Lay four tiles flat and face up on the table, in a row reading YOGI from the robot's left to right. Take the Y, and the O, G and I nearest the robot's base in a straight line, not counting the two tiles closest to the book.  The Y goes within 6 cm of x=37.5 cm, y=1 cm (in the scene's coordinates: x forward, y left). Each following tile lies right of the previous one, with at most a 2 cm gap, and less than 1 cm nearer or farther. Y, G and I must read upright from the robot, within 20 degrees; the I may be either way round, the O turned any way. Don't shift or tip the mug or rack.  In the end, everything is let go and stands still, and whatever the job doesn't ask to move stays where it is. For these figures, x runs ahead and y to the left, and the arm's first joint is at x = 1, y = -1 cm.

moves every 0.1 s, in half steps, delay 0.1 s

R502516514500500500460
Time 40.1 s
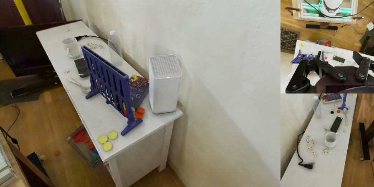C544 R416506364476597496427484567087e339444295

R504530529500500500460
R505552548500500500460
R505570563500498500469
R503574568500500500479
R504578570498500501489
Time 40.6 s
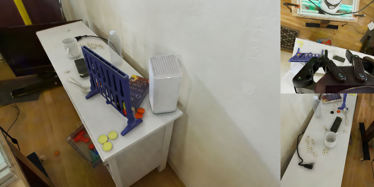C544 R418512369476597495426485565049e342443297

R504576570
R505576572499502498500
R502558556
R504558555
R506562559499502498500
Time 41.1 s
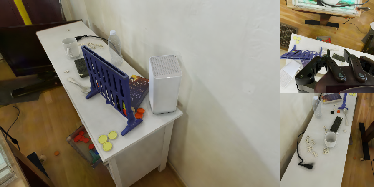C544 R420526381477597493424487564043e350440305

R506570565
R503558553
R504562555497504499500
R506564559
R509568566498506496500
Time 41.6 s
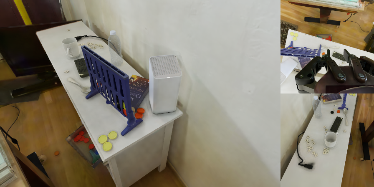C544 R422537391479597492424489564043e356438313

R504554555
R505556557499506498500
R509558561498506496500
R512564569498508496500
R510552559499508498500
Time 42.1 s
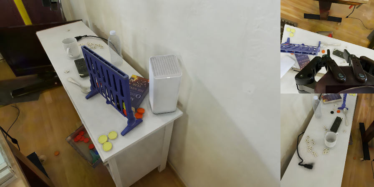C544 R424549400482598491424492565043e363438322

R509556561499510498500
R511558565498512496500
R511566571498514496500
R508552560498512496500
R506556560498514496500
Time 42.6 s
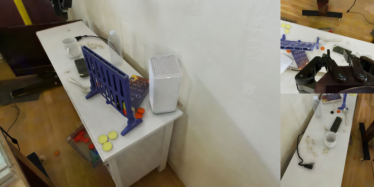C544 R426560409483598491427494568043e370439332

R508560564498518494500
R509566570498520494500
R507554556498516494500
R507558558498518494500
R511562561499522492500
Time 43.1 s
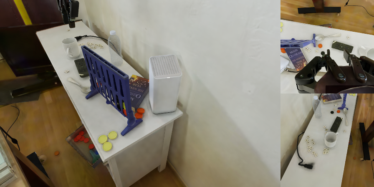C544 R427571419485599492434496575043e377442342

R511568567498526490500
R508554553497520493500
R507558556496522491500
R508562560498524490500
R509568566497528488500
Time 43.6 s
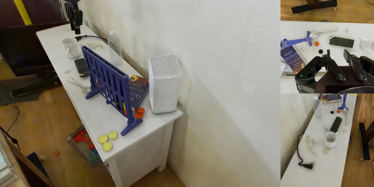C544 R427582429488599494445499583043e383447352

R508556553498522490500
R508560555497524488500
R509564557499528487500
R510570563498532486500
R509558551499524487500
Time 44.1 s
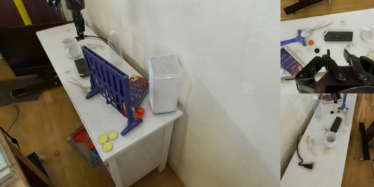C544 R427593439492600495459501591043e386454361

R510560553498524486500
R511564556500526485500
R510570563501528482500
R509556551500522485500
R507562551501520482500
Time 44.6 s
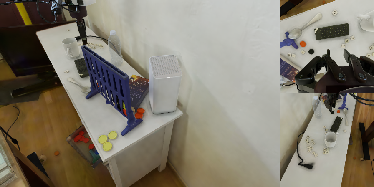C544 R427604449499600497474502596043e387461371

R511564556505522481500
R511566556504522479500
R509570557504518479500
R510568553504516479500
R510554544504512483500
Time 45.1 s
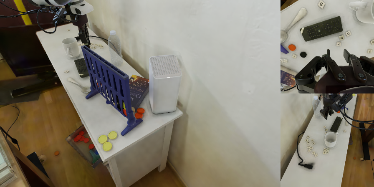C544 R426615458509600500485501599043e384470381

R512548534504508485500
R516540526503506486500
R516534522502506488500
R513530516501504491500
R511526510501502491500
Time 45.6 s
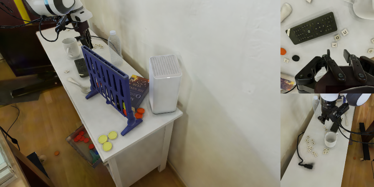C544 R427623463514599502489500599043e382477387

R512524508501502493500
R511520504499502494500
R510518502
R510518502
R510516502
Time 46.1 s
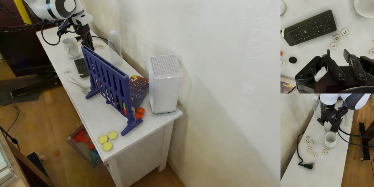C544 R428627464515599502489500599043e382481389

R510512502
R507508501
R507504501
R506502499
R506502499
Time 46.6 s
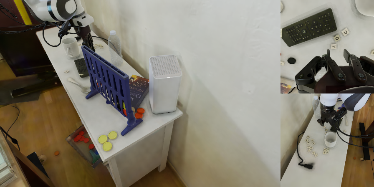C544 R428628464516599502489500599043e382482390

R506502499
R504502500
R504502500
R504502500
R504502500
R504502498
R504502498
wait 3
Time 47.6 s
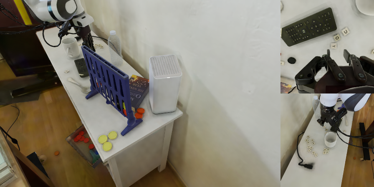C544 R428628464517599501490500599043e382482390

hold
hold
hold
R501514497500498500500
R499530494500494500500
R501540493
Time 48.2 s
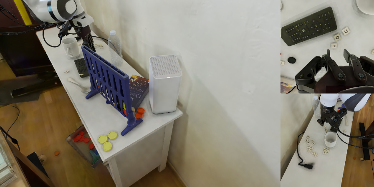C544 R429629464517598501490500599043e381483390

R504544494
R506534498
R508528503
R509522505
R509516505
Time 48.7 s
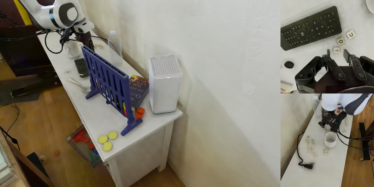C544 R429636463518598501488501599043e382487392

R508516503
R507518501
R505514502
R505514502
R507514501
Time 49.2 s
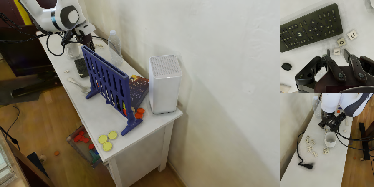C544 R429639463518598501488501599043e382490393

R507510501
R507508501
R505504502
R504502500
R502502499
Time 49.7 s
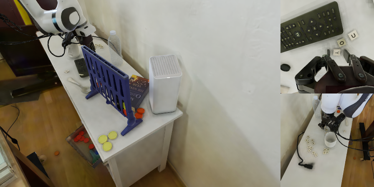C544 R430640463519598501488501599043e382491394

R502502499
R504502498
R504502498
R504502498
R502502499
R504502498
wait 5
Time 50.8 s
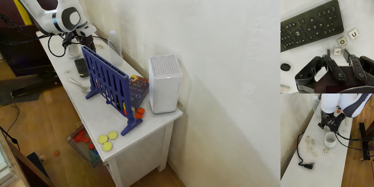C544 R430640463519598501488501599043e383491394

R496502502
R496502502
R494502501
R496502500
R496502500
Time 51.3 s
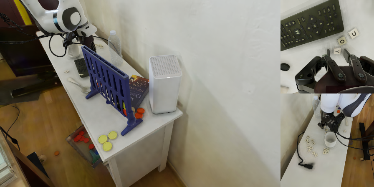C544 R430640463518598502487500599043e384491393

R496502500
R496502500501500502460
R496502500501500502460
R495504498501500502460
R492500497501500502469
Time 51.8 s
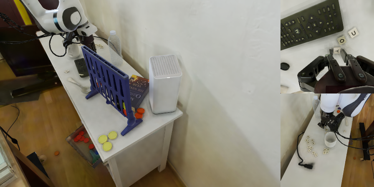C544 R431639464518598502487500599020e384491393

R491500495501500502479
R491500495500500500482
R491500495500500500482
R491500495500500500482
R491500495
R491500495
R491500495
R491500495
R491500495
R491500495
R493500494
R493500494
R493500494
R493500494
R493500494
R493500494
R492478486
R490456476
R493432444498514501490
R498408414498526501490
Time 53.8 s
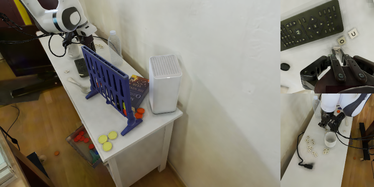C544 R430638462517598503487500599017e384487392

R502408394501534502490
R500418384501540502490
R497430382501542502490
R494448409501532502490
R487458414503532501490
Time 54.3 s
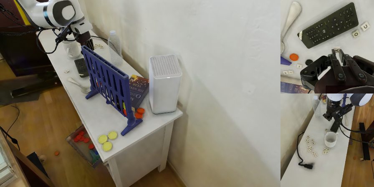C544 R431628445516599499506500600007e382476386

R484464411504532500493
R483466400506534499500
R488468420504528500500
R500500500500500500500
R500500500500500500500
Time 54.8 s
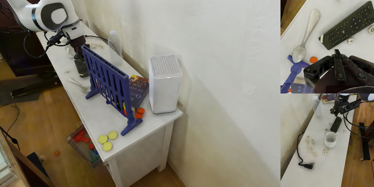C544 R429627432515599499518498598000e381470382

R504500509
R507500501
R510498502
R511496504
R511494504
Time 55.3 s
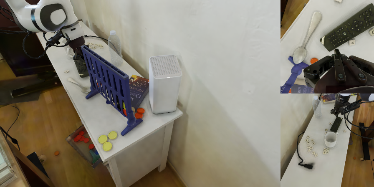C544 R427628433515599499517499599000e381470382

R511494504
R508496503e500500500
R503496503e499498498
R501498502500500500500e499498498
Re499498498
hold
R503496501
R503496501
R503496501
R503496501
R503496501
R503496501
R503496501
R503496501
R503496501
R503496501
R503496501
R503496501
R503496501
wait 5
R500494511500496504540
R503486523499492507540
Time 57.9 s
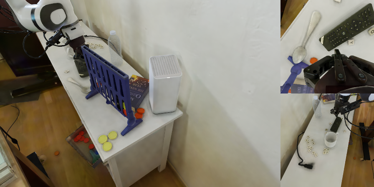C544 R428627433515599499516498599002e382470382

R504484544499486513540
R504482559499482518532
R504488550498486516523
R503492547498484516513
R497496543498484516500
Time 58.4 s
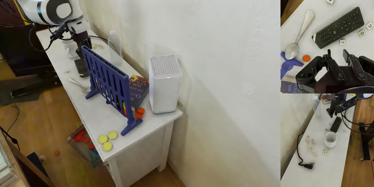C544 R430623441508600500508499600044e387470380

R492502538500486515500
R492506536499486518500
R492510532499486518500
R491514525500488515500
R491524519500492511500
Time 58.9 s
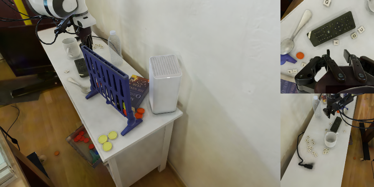C544 R430621447501600500498500600044e391470378

R488534514499496509500
R488538512499498509500
R487540510499498509500
R491538508499500507500
R492532508499500507500
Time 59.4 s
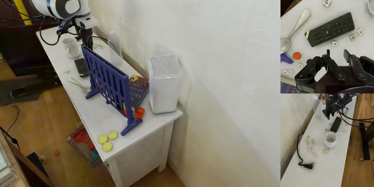C544 R429624447499600500496500600044e393472379

R492526508501500506500
R492522508
R491520508
R491518508
R491518508
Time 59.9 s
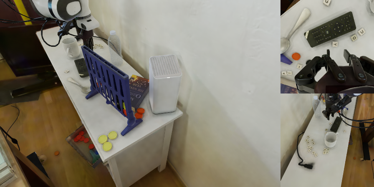C544 R430625448499600500495500600044e394473379

R490518507
R492518506
R492518506
R492518506
R490518507
R490518507
R492518506
R493514505
R495512504
R495512504
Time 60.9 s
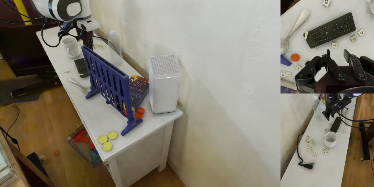C544 R429626448498600500495500600044e394474379

R495512504
R495512504
R493512505
R493512505
R495510504
R497508503
R497506503
R496506502
